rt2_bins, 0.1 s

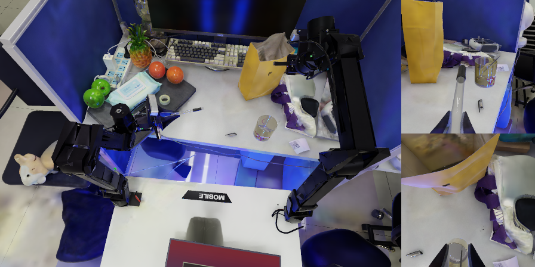R 398 -241 315, 55 7 -83, 8 -100 -3, 15. L 275 136 178, 33 -94 0, -94 -33 1, 8. Camera -176 14 894, 47 3 -88, 9 -100 1

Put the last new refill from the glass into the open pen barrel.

0 121 129 118 128 138 126 210 128 128 128 128 128 128 255
